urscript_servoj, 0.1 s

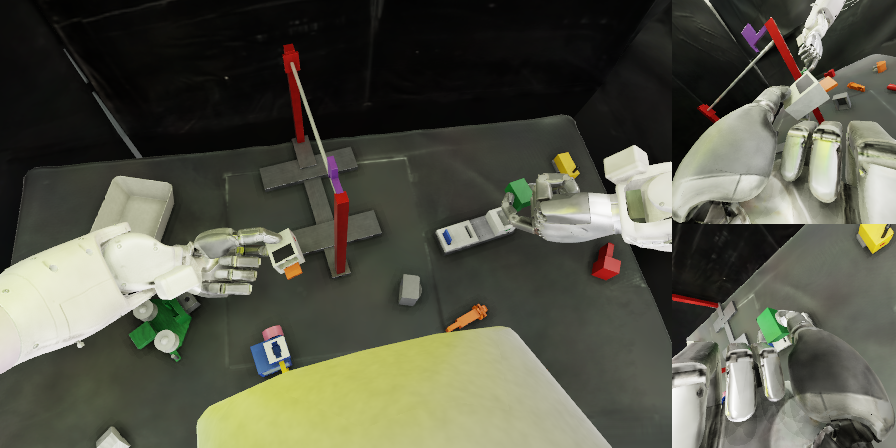R joints 81 -77 -10 85 142 -54 -13, 473 -340 145, 86 16 -49, 19 -98 2, 25, tips -49 -79 197, -46 -113 198, -27 -77 97, -7 -79 92, 11 -86 81. L joints 100 -40 -50 79 54 33 -29, 432 73 179, -12 -95 27, -16 -25 -95, 25, tips -47 76 195, -48 112 195, -27 78 98, -5 80 94, 13 86 84. Camera 171 32 800, 41 -7 -91, -17 -99 0
servoj([1.4201, -1.3444, -0.1813, 1.4896, 2.4728, -0.9484, -0.2272]) # right
rq_move(188) # right
set_thumb([-0.049, -0.079, 0.197]) # right
set_index([-0.046, -0.113, 0.198]) # right
set_middle([-0.027, -0.077, 0.097]) # right
set_ring([-0.007, -0.079, 0.092]) # right
set_little([0.011, -0.086, 0.081]) # right
servoj([1.7509, -0.6902, -0.8705, 1.3850, 0.9486, 0.5691, -0.5084]) # left
rq_move(188) # left
set_thumb([-0.047, 0.076, 0.195]) # left
set_index([-0.048, 0.112, 0.195]) # left
set_middle([-0.027, 0.078, 0.098]) # left
set_ring([-0.005, 0.080, 0.094]) # left
set_little([0.013, 0.086, 0.084]) # left

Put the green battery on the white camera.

servoj([1.4307, -1.3681, -0.1755, 1.5534, 2.4362, -0.9265, -0.2094]) # right
rq_move(255) # right
rq_move(255) # left
set_ring([-0.005, 0.079, 0.094]) # left
